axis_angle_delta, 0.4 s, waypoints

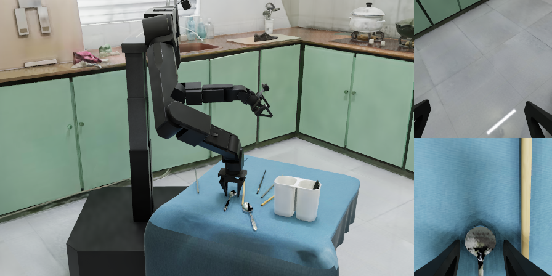R 387 -341 12, 1 0 -100, 96 -27 1, 44. L 604 268 159, 82 9 -56, 0 -99 -15, 99. Base. Camera 262 -2027 856, 2 94 -34, 100 -2 0

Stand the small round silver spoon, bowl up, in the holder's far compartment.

right position: 0.1 0.6 -0.1; rotation: 0.98 -0.01 0.18 0.5; gripper: 3.8
left position: 0.0 0.0 0.0; rotation: -0.66 0.63 0.40 0.1
base: 0.0 0.0 0.0
